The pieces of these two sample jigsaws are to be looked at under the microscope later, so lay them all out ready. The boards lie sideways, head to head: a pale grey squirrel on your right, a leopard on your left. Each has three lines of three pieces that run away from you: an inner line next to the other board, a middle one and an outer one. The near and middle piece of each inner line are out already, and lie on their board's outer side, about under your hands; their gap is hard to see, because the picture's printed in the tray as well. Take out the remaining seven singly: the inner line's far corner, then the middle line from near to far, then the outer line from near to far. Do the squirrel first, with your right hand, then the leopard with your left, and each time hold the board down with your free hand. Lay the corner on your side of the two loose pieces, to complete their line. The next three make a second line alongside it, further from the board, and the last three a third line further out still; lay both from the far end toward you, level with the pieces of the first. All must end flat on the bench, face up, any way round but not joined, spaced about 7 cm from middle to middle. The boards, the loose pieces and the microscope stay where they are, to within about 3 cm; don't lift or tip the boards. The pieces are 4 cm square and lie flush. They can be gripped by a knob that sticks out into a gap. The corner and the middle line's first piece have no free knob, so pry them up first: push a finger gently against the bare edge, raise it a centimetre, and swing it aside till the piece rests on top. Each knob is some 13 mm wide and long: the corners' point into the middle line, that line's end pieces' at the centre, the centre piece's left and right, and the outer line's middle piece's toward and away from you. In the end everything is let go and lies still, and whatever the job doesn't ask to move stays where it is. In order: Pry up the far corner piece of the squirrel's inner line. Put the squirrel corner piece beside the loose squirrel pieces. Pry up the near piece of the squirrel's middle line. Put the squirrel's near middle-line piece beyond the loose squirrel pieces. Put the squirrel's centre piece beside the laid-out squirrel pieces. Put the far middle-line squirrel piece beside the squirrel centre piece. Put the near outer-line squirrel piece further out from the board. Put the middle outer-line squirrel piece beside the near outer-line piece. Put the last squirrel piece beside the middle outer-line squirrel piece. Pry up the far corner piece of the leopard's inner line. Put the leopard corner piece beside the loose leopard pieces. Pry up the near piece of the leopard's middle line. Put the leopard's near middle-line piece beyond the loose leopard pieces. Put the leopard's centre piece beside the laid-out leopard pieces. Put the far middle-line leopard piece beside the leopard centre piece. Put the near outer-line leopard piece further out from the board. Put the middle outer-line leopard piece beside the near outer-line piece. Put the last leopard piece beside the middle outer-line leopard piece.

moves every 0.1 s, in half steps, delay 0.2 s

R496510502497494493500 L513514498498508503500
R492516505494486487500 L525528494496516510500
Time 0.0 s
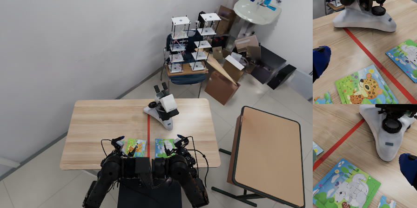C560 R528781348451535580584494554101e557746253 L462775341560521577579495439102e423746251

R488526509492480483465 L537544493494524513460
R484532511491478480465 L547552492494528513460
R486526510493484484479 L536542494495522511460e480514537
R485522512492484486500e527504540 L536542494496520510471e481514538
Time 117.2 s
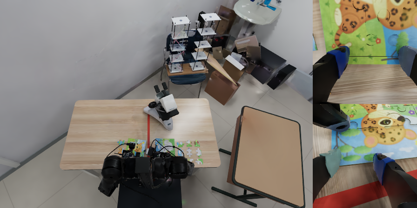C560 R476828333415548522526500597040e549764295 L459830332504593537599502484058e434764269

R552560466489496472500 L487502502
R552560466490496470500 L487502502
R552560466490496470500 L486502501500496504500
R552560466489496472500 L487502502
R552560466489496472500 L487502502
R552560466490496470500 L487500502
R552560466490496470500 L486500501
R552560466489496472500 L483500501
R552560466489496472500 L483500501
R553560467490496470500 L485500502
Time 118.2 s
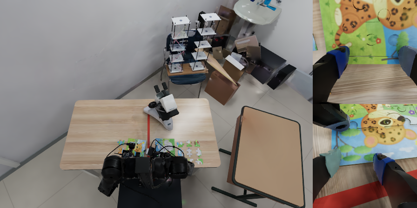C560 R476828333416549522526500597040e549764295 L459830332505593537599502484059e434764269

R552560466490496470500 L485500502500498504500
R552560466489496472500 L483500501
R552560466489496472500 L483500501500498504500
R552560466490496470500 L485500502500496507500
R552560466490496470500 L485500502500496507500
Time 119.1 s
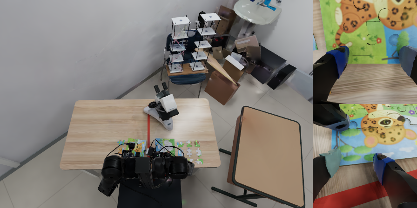C560 R476828333416549522526500597040e549764295 L459830332505593536599501484059e434764269

R552560466489496472500 L486498510
R552560466489496472500 L487498506
R552560466490496470500 L487498506
R552560466490496470500 L487498506502498501500
R552560466489496472500 L487496506
R552560466489496472500 L487496506501498498500
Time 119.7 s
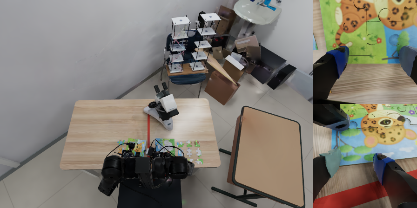C560 R476828333416549522526500597040e549764295 L459830332505594535599501484060e434764269

R552560466490496470500 L488494509502498497500
R552560466489496472500 L488494509502498497500
R552560466489496472500 L488494509501498494500
R552560466490496470500 L486492508501498491500
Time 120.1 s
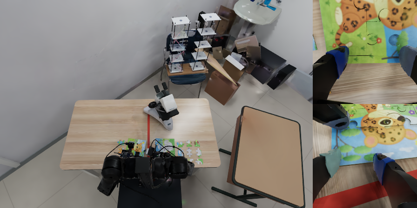C560 R476828333416549522526500597040e549764295 L459829332509594534599497484060e433763269

R552560466490496470500 L486492508502498489500
R552560466489496472500 L486492508502498489500
R552560466489496472500 L486492508501500491500
R553560467490496470500 L489494503
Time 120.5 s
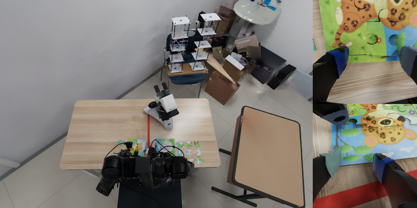C560 R476828333416549522526500597040e549764295 L459828332517593532598487485060e431763269

R552560466489496472500 L491496495
R552560466489496472500 L492498490
R552560466490496470500 L493500489
R552560466490496470500 L498498492502498515500
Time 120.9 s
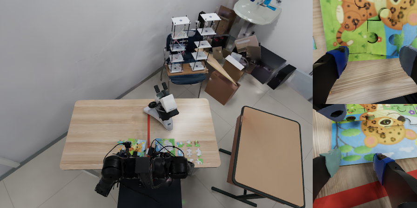C560 R476828333416549522526500597040e549764295 L458828331521592533597483485060e430762268

R552560466489496472500 L503496495505498526500
R553560467489496472500 L512494496505514519500
R552560466489496472500 L517492499502526508500
R552560466489496472500 L515492502501520503500
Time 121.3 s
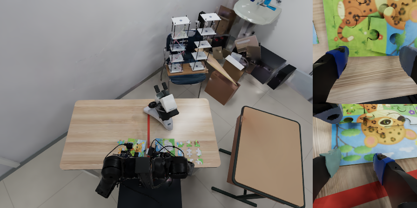C560 R476828333416549522526500597040e549764295 L459827329510593535598496482060e431762267

R552560466490496470500 L521490508503520499500
R552560466490496470500 L525488509503528499500
R552560466489496472500 L525488509504526498500
R553560467489496472500 L525496506503514495500
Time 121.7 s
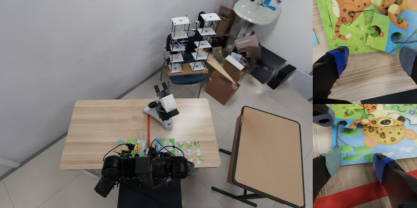C560 R476828333416549522526500597040e549764295 L459827329511594532595500468060e429761268

R552560466490496470500 L520504503503506495500
R552560466490496470500 L518502504503504495500
R552560466491496473500 L520498503500504496500
R552560466491496473500 L518496504501506494500
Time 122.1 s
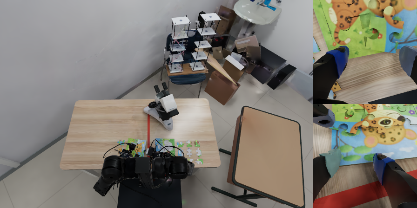C560 R476828333416549522526500597040e549764295 L459828329511594532593501464060e428761269

R552560466490496470500 L518494504501504494500
R552560466490496470500 L520494503501504494500
R552560466490496470500 L521494504503504495500
R553560467490496470500 L515496502
